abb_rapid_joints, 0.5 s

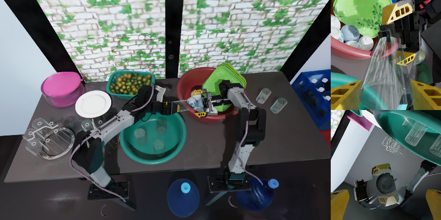R joints -3 107 86 -70 -77 55, 355 -166 237, 4 98 -22, -83 -8 -55, 93. L joints -37 96 76 -10 36 -25, 327 -54 263, 22 -89 -40, -65 -44 62, 55. Camera -197 4 995, 57 -1 -82, -6 -100 -3
T_ROB_R: MoveAbsJ [-2.9,107.4,86.1,-70.3,-77.2,54.5], vmax, fine, tool0;
T_ROB_R: g_MoveTo 92.9;
T_ROB_L: MoveAbsJ [-36.5,95.8,76.5,-10.2,36.1,-25.0], vmax, fine, tool0;
T_ROB_L: g_MoveTo 54.8;

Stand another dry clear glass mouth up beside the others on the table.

T_ROB_R: MoveAbsJ [-2.9,106.6,86.1,-69.8,-77.2,55.0], vmax, fine, tool0;
T_ROB_R: g_MoveTo 93.6;
T_ROB_L: MoveAbsJ [-36.5,95.8,77.0,-10.1,36.1,-24.9], vmax, fine, tool0;
T_ROB_L: g_MoveTo 14.6;
